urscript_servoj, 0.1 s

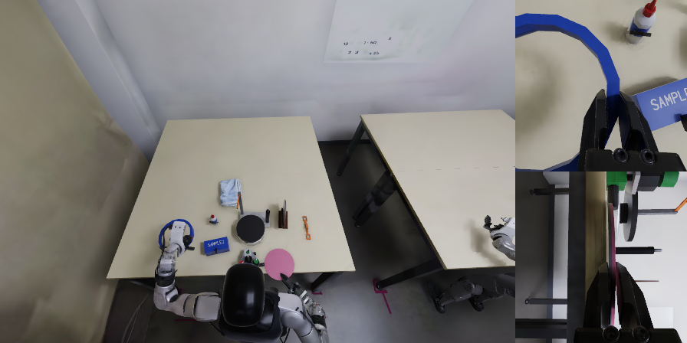R joints 28 -31 -2 3 -93 -42 -52, 148 -143 4, 75 66 -1, 1 0 100, 5. L joints -16 67 32 -18 -53 90 -19, 285 290 133, 67 -12 -74, -17 -99 0, 12. Camera -65 -41 1072, 62 1 -79, 0 -100 -2
servoj([0.4923, -0.5464, -0.0331, 0.0587, -1.6248, -0.7363, -0.9130]) # right
rq_move(239) # right
servoj([-0.2815, 1.1655, 0.5662, -0.3218, -0.9201, 1.5743, -0.3332]) # left
rq_move(218) # left

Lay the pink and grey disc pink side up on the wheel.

servoj([0.5300, -0.5706, -0.0760, -0.0449, -1.5594, -0.7534, -0.8593]) # right
rq_move(255) # right
rq_move(255) # left
